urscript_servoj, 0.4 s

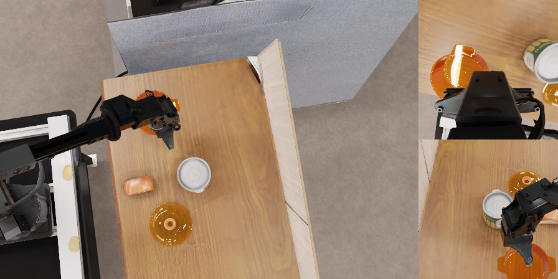R joints 23 9 18 -1 62 4, 291 124 75, -1 0 -100, 33 -94 0, 4. Camera 364 -52 915, 2 17 -99, 99 -12 0
servoj([0.3993, 0.1556, 0.3096, -0.0164, 1.0753, 0.0614])
rq_move(234)

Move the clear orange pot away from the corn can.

servoj([0.4953, 0.1091, 0.4722, -0.0285, 0.9483, 0.0826])
rq_move(255)
